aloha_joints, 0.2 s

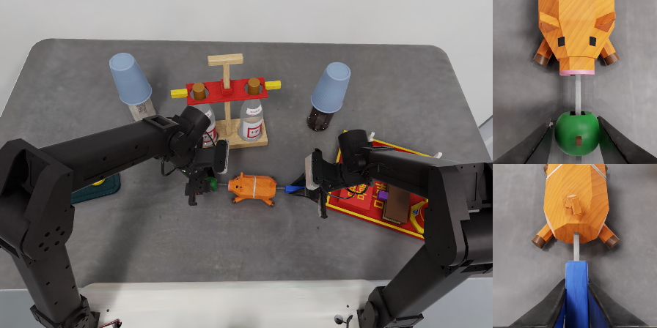R joints 5 102 50 -26 -45 -78, 299 -156 27, 4 70 -71, 100 -6 0, 16. L joints -31 112 75 -42 16 61, 313 53 36, -2 -35 -94, -100 6 0, 35. Camera -2 -12 747, 46 -3 -89, -1 -100 3
[-0.545, 1.956, 1.317, -0.727, 0.283, 1.069, 0.38, 0.085, 1.782, 0.878, -0.460, -0.778, -1.353, 0.17]

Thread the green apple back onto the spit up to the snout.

[-0.604, 2.003, 1.373, -0.714, 0.289, 0.999, 0.00, 0.086, 1.783, 0.878, -0.460, -0.778, -1.353, 0.00]
